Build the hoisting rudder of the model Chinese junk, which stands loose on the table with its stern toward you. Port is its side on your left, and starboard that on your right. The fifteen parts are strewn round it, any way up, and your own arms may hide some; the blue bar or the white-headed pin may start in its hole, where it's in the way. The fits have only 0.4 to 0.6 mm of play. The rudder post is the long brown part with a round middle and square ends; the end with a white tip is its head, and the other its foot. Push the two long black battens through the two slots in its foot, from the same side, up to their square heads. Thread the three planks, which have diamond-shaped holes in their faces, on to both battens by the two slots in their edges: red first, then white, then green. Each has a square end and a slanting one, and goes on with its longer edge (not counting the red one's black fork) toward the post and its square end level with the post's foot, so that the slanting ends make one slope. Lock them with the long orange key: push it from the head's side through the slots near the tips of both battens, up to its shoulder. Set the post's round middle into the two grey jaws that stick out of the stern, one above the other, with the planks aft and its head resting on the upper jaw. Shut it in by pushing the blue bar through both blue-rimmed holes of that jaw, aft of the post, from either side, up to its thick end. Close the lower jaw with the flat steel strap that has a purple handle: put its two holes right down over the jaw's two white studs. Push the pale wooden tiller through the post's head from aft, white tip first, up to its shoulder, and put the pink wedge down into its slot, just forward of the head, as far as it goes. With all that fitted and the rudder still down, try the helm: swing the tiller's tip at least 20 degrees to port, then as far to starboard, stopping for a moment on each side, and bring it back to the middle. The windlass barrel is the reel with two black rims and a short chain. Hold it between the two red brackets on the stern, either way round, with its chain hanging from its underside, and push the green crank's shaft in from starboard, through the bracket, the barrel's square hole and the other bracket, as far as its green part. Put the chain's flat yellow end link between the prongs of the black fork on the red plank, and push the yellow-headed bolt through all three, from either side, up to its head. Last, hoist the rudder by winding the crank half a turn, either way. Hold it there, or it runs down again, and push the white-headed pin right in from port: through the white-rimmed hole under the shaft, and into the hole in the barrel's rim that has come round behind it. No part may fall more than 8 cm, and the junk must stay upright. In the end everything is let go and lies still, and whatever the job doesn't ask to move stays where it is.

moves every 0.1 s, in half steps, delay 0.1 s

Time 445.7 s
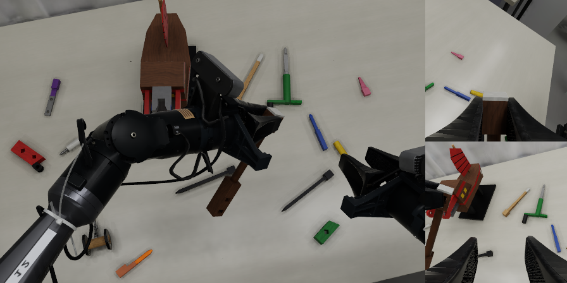C570 R552653295463553577593525527040 L521658310580553527548470418020

R617556467518526458500 L553610420526566548490
R602560475513526459500 L547612418526568546490
R571558495508518469500 L537612416526572546490
R545550512505512478500 L531614415526574544490
R522528513504506488500 L522614414525574542490
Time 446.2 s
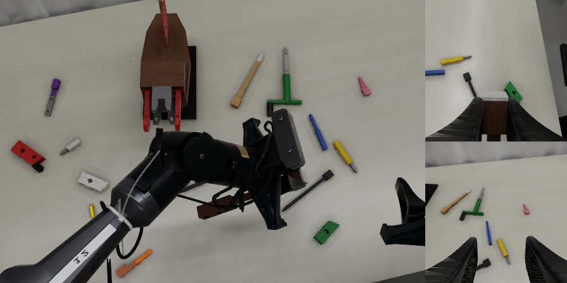C570 R570663290488550586599501513040 L532679292568573501507495400020

R511514510503502494500 L516614413525576542490
R505510505 L507612416523576539490
R504510503 L501612419523578539490
R502512502 L492612422521578539490
R502512502 L486614423519580537490
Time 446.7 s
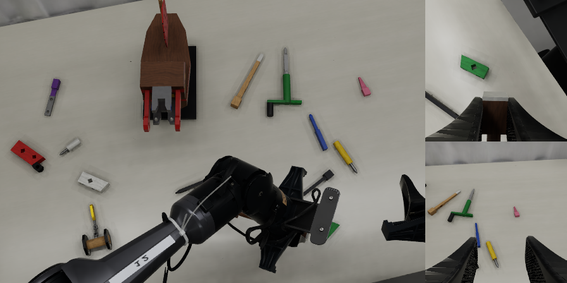C570 R571663291490548587599498512040 L535700275543589484454507411020

R502508500 L481608433516572534490
R500506500 L477602443514566530490
L479584463511546522490
L483568478508532515490
L487544490505518511490
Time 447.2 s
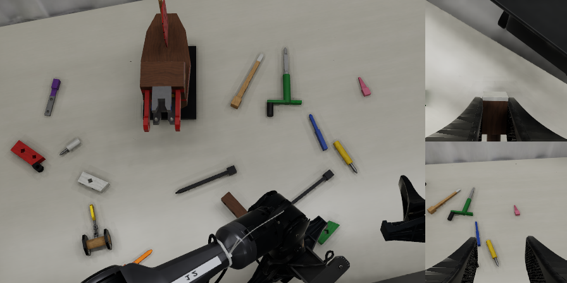C570 R571664291490548587599498513040 L533717264520596479422503438020

L487530494503508508490
L488520496501504506490
L490516499
L490516499
L490516499
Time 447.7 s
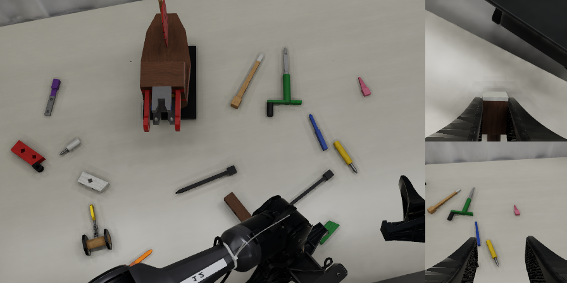C570 R571664292490548587599498512040 L532719263518596479420502440020

L492514499
L492510497
L496506497
L498504498
hold
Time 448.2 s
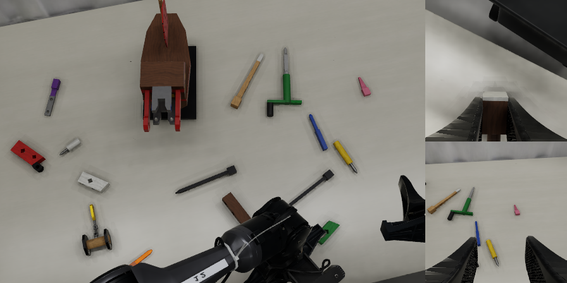C570 R571664292490549587599498512040 L531721263516596479419500441020

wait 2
L500504500
L500508500
L500512500
L500514500498500502490
L502510500
L502504500
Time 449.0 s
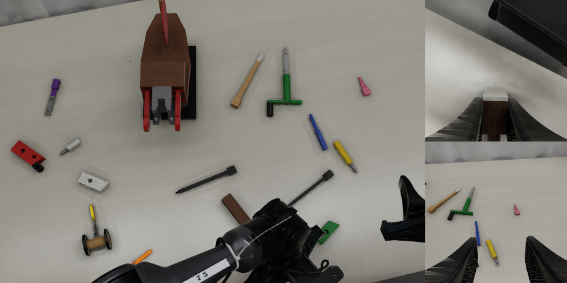C570 R571664292490549587599498512040 L531723263515596478419499441020

L504498503
L504498503
L504498501
L504500503
L504498503
L504498501
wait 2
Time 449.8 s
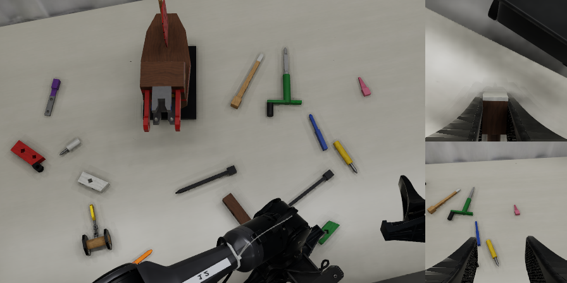C570 R571664292490549587599498512040 L531723263515596479419500441020

hold
L500500500500498500514
L500500500500498500507
hold
hold
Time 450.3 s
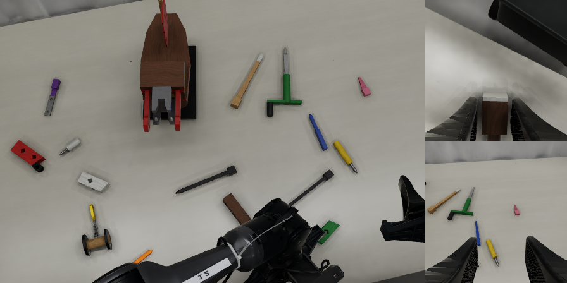C570 R571664292490549587599498512040 L532723263515596479419500441026

hold
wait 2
R495480505495502507500 L498490502
R490462513492502513500 L497478504500502500500
R470460528477508533500 L491458509500500498500
R452466542463512550500 L486436514498498498500
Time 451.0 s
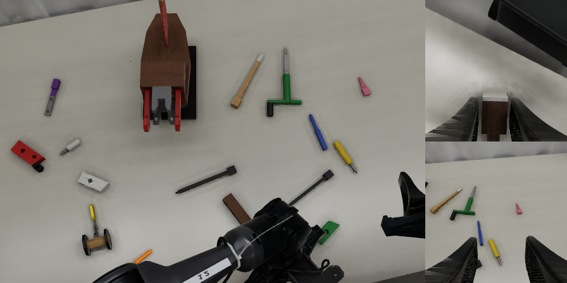C570 R570661294488553584599505511040 L531722263515596478419500441026

R437486552450520558495 L464422529491474491500
R432502556444522555495 L444420539482452485500
R420520556440528555500 L432434541476436481507
R414532557437530548500 L428448539475430478507
R406546552436534542500 L430462537479428479507
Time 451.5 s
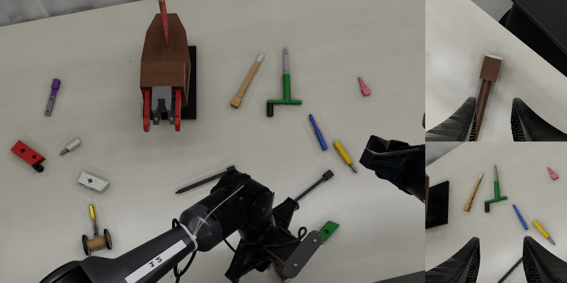C570 R556662306476576560590541484036 L521707271532591475442498419032

R403556550436536538500 L432468537481426479500
R402568541437538530495 L430476537483424480505
R403570533438538524495 L429480535482422482500
R404576524441540518500 L427486535482422482500
R405582516444538513500 L425492532484422484500
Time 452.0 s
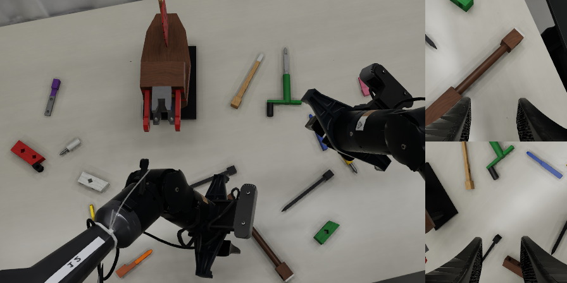C570 R536679317472592528571540441032 L505703279554583488493491401039

R408588506447538507500 L422500528484422484500
R413590501449538503500 L420506526486422486500
R418594491454536498500 L426516522487428488500
R423596486456536494500 L435522520489436490500
R434590481463530493500 L458528515493452495500
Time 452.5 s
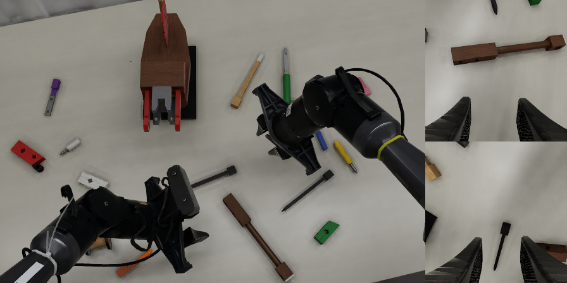C570 R519700318476597502551515415032 L489705284562578512544479413039

R442582480469526494500 L476532511494468497500
R458562480478518495500 L489520507498484500500
R470546486486512496500 L494512501500494502500
R481520493496506499500 L497508496
R488502498 L497508494
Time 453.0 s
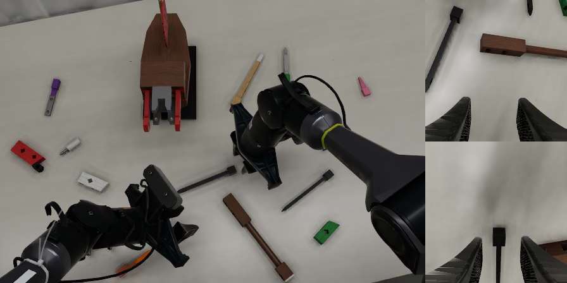C570 R512715314480597489540498409032 L486708286560577520556477420039

R490492501 L499506492
R492492499 L499506492
R494492499 L499504494
R494492499 L501504496
R494492499
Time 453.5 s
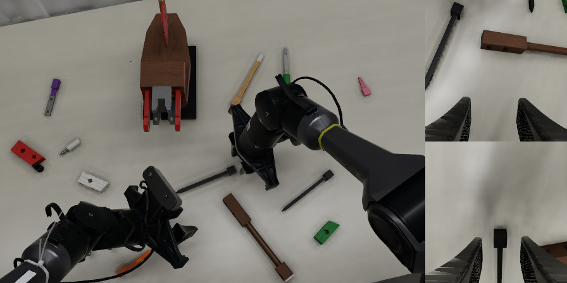C570 R511716314480597489540498408032 L486708285560578519556477421039

R496494499
R496494501
R498494502
R500494502
R500496502
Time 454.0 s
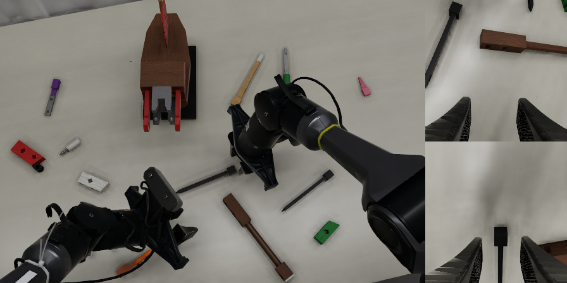C570 R511715314479597490540499408032 L486709285560578519556477420039

R500496502
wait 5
R496512497
R492524497
R494524497
R497532496
R499538492
R502540488494500497500
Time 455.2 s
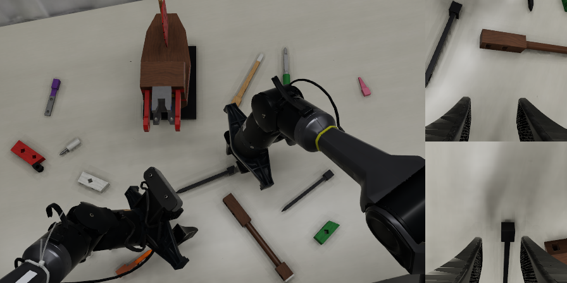C570 R508716315478597492539502408032 L486709285560578519556477420039

R504534488494500497500
R506534489495500495500
R504534488495500495500
R504538488495500495500
R506538489
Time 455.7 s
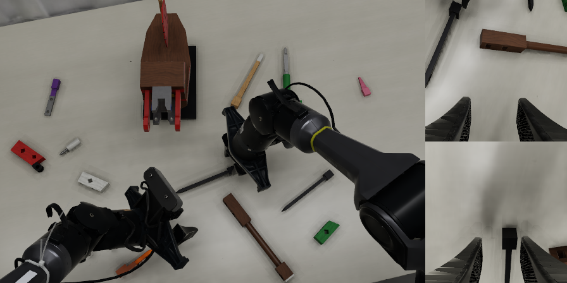C570 R508719315478597492539501408032 L486709285560578519556477420039

R506534489
R508528489
R508522489
R508520489
R508520489
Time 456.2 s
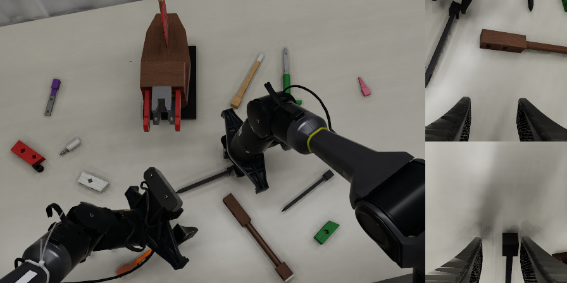C570 R507721315478597492539501408032 L486709285560578519556477420039

R508520489
R507516491
R505510495
R502504498
hold
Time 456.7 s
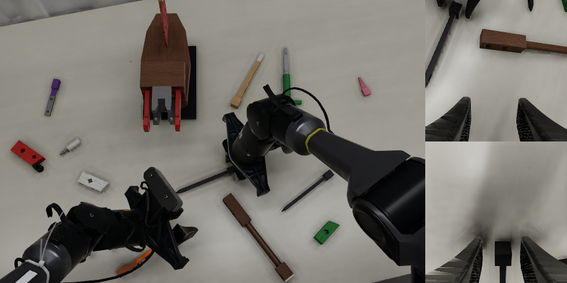C570 R509723314479597490539498408032 L486709285560578519556477420039

hold
hold
R500500500502498500475
R500500500502498500475
R500500500500500500489
R500500500500500500494
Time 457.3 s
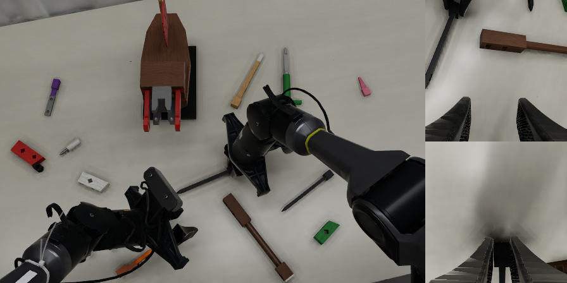C570 R509724314479597490539499408014 L486709285560578519556477420039

R500500500500500500494
R500500500500500500494
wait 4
R500488500 L500500502499500506496
R500476500 L501500506498502512500
R525466511500494500490 L496510516499498522492
R549454525502488500490 L491516525502496529494
R557450530502486500490 L488520527502494529500
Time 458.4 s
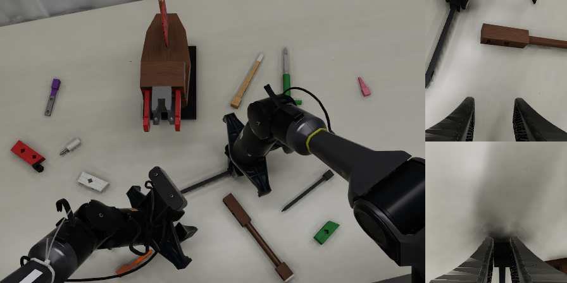C570 R511722314480597488541497409014 L486711285552584518558481420030

R570464536504486501490 L490514533507492525493
R576480534504482501490 L491510539511490522493
R584490535502480500490 L492506545515490522500
R566492523500484498490 L495502540512492516500
R569500513500484500490 L500498546519492513493
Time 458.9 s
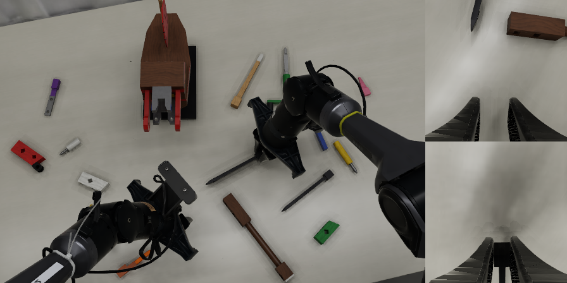C570 R525719321479597487550499413014 L483715290536590523564494423024

R576508508500482500490 L505496553525492511493
R568508507500482500490 L507494551525492509500
R546512500500486500490 L515494552530494504495
R529518492500488502490 L523494552534496499500
R517514492500492500490 L544498534532504486500
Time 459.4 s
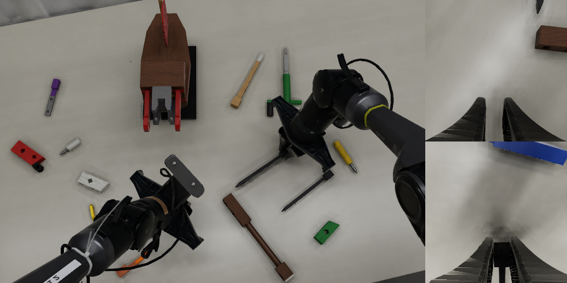C570 R535722320480597484559498419014 L485716298529588538567510427013

R510508499 L555504513527510479500
R504502503 L542504502517512482500
R504500503 L538502491507510481500
R504500503 L537502483500512482500
R504500503 L537504479498512482500
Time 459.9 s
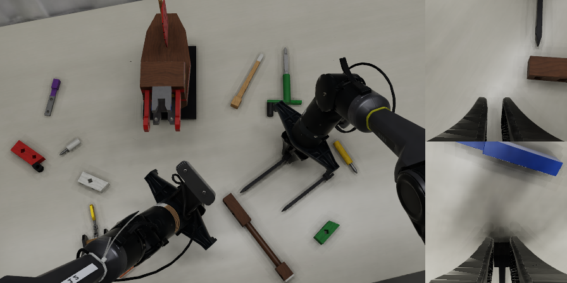C570 R536723320480597484560499420014 L492717298540580545564511424013

R504500503 L533502480498510484500
L526500485500508488500
L520500487499506490500
L518500486497506492500
L518500486497506492500
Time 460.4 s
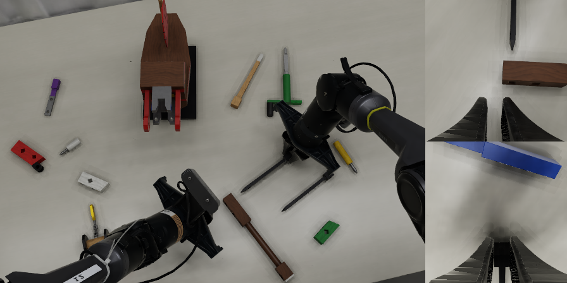C570 R536723320480597484560499420013 L496719295547577542562505422013

L518500486497506492500
L518502484497508494500
L514500488497506494500
L509498493499504496500
L506496497
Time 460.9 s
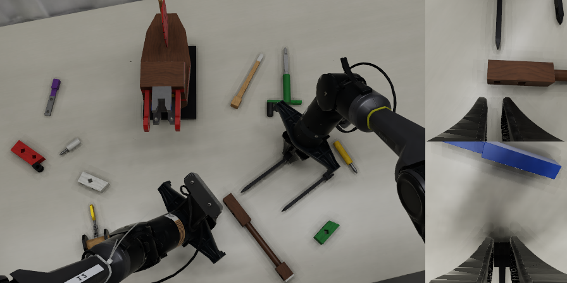C570 R536723320480597484560499420014 L498719293551577539560501420013

L506498499
L506496499
L506496499
L504496499
L504498501
hold
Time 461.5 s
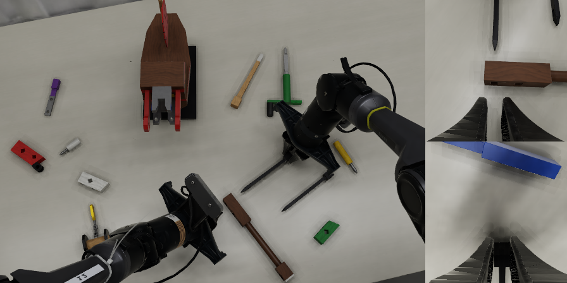C570 R536723320480597484560499420014 L499719293552576539560501420013

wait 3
L502502502
L503506504
L509510507
L511510510502502500500
L512506514
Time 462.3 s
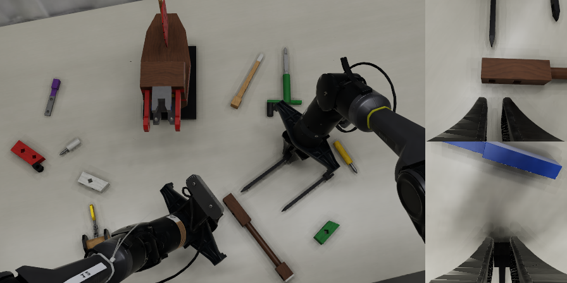C570 R536723320480597484560499420014 L499722292551577537558500419013

L514504514
L514504516
L512500514
L511498511
L509498511
